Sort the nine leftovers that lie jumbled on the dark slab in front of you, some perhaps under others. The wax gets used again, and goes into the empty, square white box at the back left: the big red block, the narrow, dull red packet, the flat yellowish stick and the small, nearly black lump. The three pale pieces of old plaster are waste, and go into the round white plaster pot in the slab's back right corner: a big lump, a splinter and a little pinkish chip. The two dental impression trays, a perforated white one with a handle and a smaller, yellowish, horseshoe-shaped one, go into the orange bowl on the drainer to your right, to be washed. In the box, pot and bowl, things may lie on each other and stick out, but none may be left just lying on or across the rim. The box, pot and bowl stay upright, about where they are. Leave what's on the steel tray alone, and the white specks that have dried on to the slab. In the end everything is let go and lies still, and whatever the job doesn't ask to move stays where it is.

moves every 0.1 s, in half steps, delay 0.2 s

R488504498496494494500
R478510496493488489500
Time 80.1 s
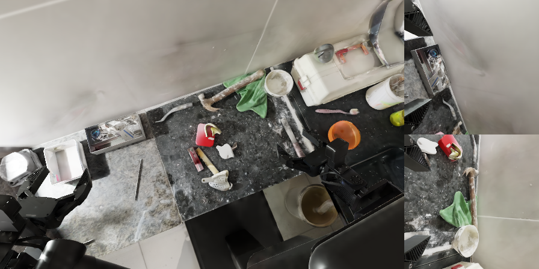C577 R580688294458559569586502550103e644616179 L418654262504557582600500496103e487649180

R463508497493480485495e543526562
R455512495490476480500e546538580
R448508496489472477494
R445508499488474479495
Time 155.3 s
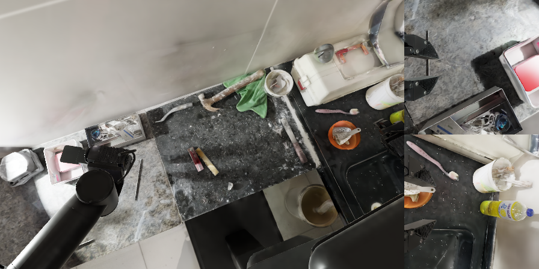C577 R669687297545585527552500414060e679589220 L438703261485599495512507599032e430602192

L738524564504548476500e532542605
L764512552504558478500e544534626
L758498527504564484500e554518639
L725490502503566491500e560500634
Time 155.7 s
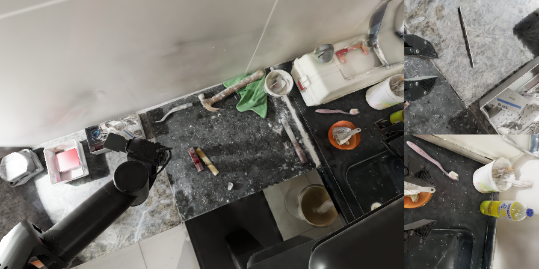C577 R669687297545585527552500414060e679589220 L473708269496600498536503593032e435607205

L671488481503560499500e559486619
L613492477503548503500e552480593
L563496484503530503500e535484557
L523496495502512501500e515492524
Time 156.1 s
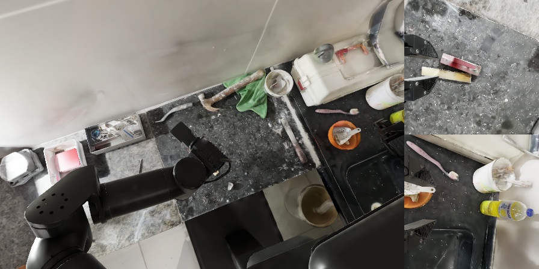C577 R669687297545585527552500414060e679589220 L513707268501600499571500571032e445609229

L506498500
hold
hold
hold
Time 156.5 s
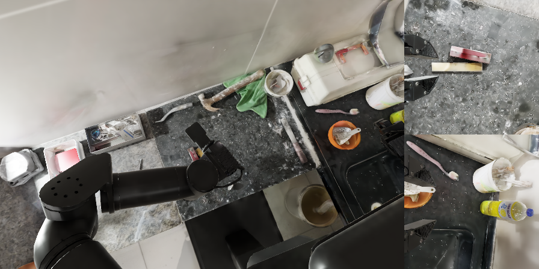C577 R669687297545585527552500414060e679589220 L518707267500600500577500564032e448607235

L500512500
L499524504
L497530503
L500524500
L500524500
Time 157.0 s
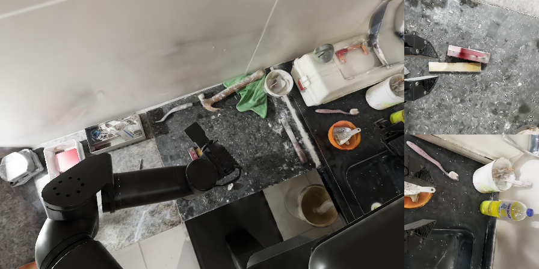C577 R669687297545585527552500414060e679589220 L518710268500600501577499564032e449607235

L500528500
L498530499
L500530500
L500528500
